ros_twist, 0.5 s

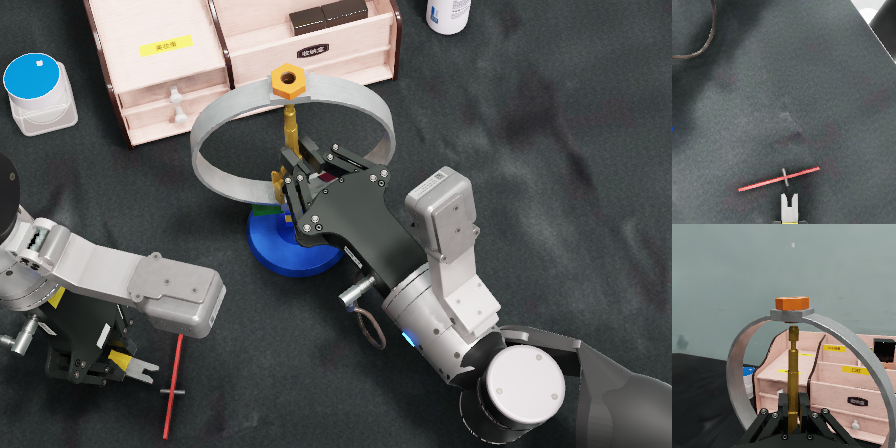R 513 30 153, 87 48 11, 49 -87 -4, 10. L 404 204 53, -17 -24 -96, -88 48 3, 16. Camera 95 78 860, 44 -8 -89, -19 -98 0

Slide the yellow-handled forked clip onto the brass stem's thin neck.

right_twist: {linear: {x: 0.000, y: 0.000, z: 0.000}, angular: {x: 0.00, y: 0.00, z: 0.00}}
right_gripper: {position: 0.000}
left_twist: {linear: {x: 0.052, y: -0.037, z: 0.136}, angular: {x: -0.01, y: 0.01, z: 0.18}}
left_gripper: {position: 0.000}
